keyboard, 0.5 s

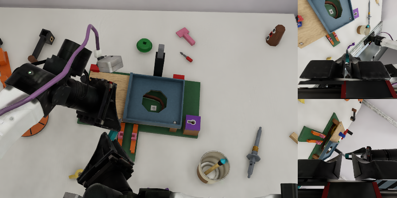R -65 685 224, -44 43 79, -54 -83 15, 35. L -51 672 265, 64 76 10, 72 -56 -40, 12. Camera 863, 4 90 44, 100 -4 0

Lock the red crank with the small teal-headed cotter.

R> d4 r4 s9 z2 L> d1 s1 x12
